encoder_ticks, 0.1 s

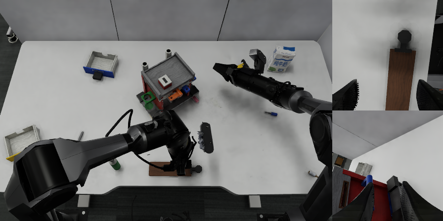R joints 1 115 -60 -67 -51 91, 474 -150 137, 63 71 -31, 26 -57 -78, 28. L joints -59 106 -74 -2 53 33, 195 -26 102, 2 -15 -99, -100 -7 -1, 61. Camera -14 16 840, 43 1 -90, 2 -100 0
2055,3354,1361,1284,1468,3078,28,1380,3252,1202,2026,2656,2419,61

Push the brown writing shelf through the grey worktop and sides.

2055,3354,1361,1284,1468,3078,29,1345,3270,1236,2064,2658,2390,62
